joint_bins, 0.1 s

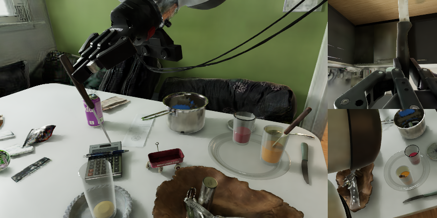R joints -24 37 61 -103 39 143 -99, 587 452 334, -4 85 -53, -100 -4 1, 19. Camera 229 557 428, 71 -56 -43, -63 -78 -3

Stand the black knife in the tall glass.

128 129 129 128 129 130 126 1
